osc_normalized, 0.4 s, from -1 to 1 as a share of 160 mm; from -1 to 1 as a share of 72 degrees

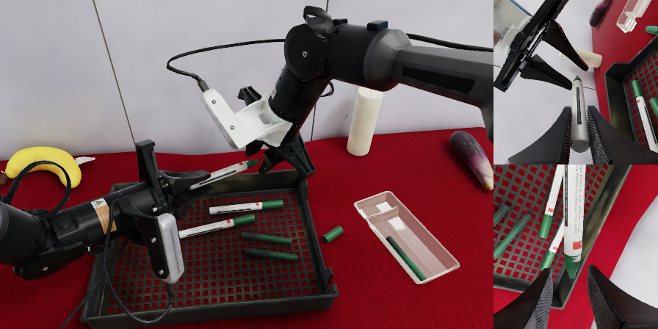R 426 -36 164, 24 28 -93, 81 47 35, 29. L 376 54 171, 53 -83 -16, -37 -5 -93, 13. Camera -16 6 570, 73 -4 -69, -8 -100 -3

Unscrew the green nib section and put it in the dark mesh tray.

[0.000, 0.006, -0.009, 0.000, 0.000, 0.000, 0.40, 0.000, 0.000, 0.000, 0.000, 0.000, 0.000, 1.00]
